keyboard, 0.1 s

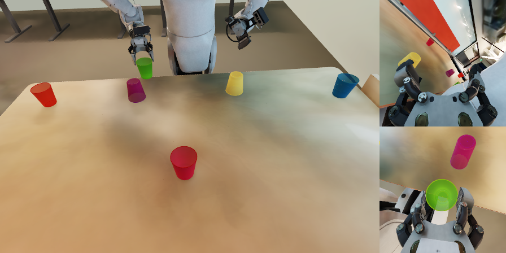R -223 471 907, 26 59 -76, -95 0 -32, 78. L 184 356 915, -31 -14 -94, -58 -76 31, 119. Camera 552, -2 70 71, 100 3 0

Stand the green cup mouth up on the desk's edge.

R> f1 x23
